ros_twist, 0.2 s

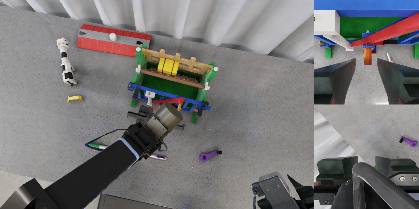R 290 -316 258, 65 -12 -75, -52 66 -55, 36. L 430 -3 88, 48 -4 -87, -8 -100 -1, 36. Camera 311 -16 768, 21 3 -98, 18 -98 1

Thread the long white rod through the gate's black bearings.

right_twist: {linear: {x: 0.000, y: 0.000, z: 0.000}, angular: {x: 0.00, y: 0.00, z: 0.00}}
right_gripper: {position: 0.037}
left_twist: {linear: {x: -0.030, y: 0.032, z: 0.039}, angular: {x: -0.08, y: 0.09, z: 0.25}}
left_gripper: {position: 0.037}
